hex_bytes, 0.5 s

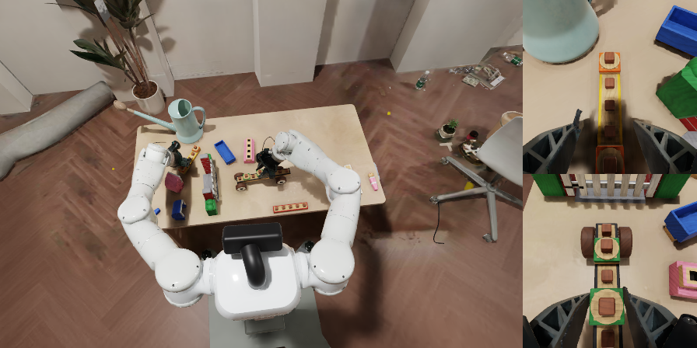R -26 1215 644, -50 86 -9, -17 0 99, 31. L -399 1242 730, 22 86 45, 90 0 -43, 51. Camera 1304, -2 89 46, 100 2 0

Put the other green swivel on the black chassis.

7DE7EC834800800800FFF8008008008008008005F7
